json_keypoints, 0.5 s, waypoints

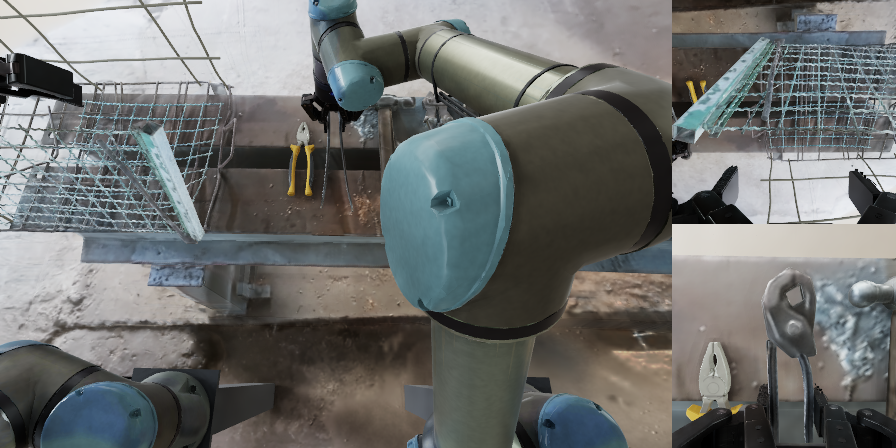R 602 20 56, 0 0 -100, 0 -100 0, 36. L 372 357 413, 45 -1 -89, 2 100 0, 88. Camera 73 -2 763, 38 2 -93, 2 -100 -1
{"right": {"points": [601.7, 20.6, 176.1, 602.3, 48.4, 56.0, 602.3, -7.8, 56.1]}, "left": {"points": [318.0, 358.1, 520.0, 373.5, 410.3, 412.9, 371.4, 302.8, 413.3]}}

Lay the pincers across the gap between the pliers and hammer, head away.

{"right": {"points": [600.3, 19.6, 135.5, 600.4, 31.8, 15.5, 600.5, 6.5, 15.5]}, "left": {"points": [318.0, 358.1, 520.0, 373.5, 410.4, 412.9, 371.4, 302.8, 413.3]}}
